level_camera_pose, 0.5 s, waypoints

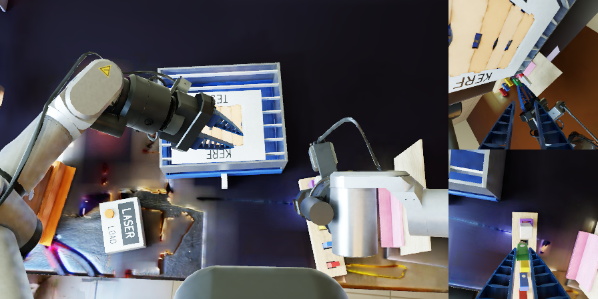R 193 1036 164, 0 97 23, 97 -6 22, 18. L 16 964 268, 83 54 -16, 53 -64 57, 28. Camera 1142, 0 97 25, 100 0 0
R548759291500597523597494522018 L504741317583554484553436557028

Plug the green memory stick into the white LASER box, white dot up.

R527743298503582557577462551000 L504741317582554484553437557028
